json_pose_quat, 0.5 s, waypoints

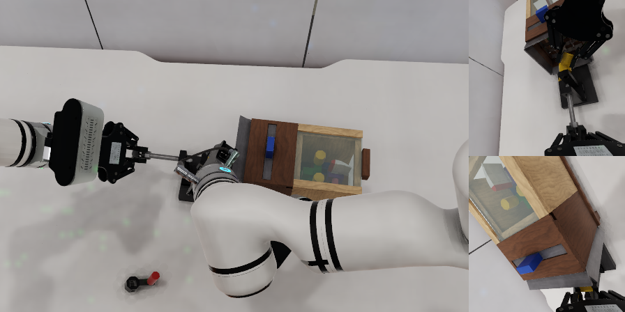R 420 103 115, 61 17 -77, -71 55 -44, 19. L 446 214 84, 35 -54 -77, -87 10 -47, 12. Camera 94 51 776, 46 2 -89, 4 -100 0
{"right": {"position": [0.420, 0.103, 0.115], "rotation": [0.329, -0.469, 0.816, -0.082], "gripper": 0.019}, "left": {"position": [0.446, 0.214, 0.084], "rotation": [0.028, 0.576, -0.742, 0.341], "gripper": 0.012}}

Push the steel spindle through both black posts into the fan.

{"right": {"position": [0.421, 0.102, 0.115], "rotation": [0.329, -0.469, 0.815, -0.083], "gripper": 0.007}, "left": {"position": [0.445, 0.204, 0.084], "rotation": [0.027, 0.576, -0.743, 0.341], "gripper": 0.000}}
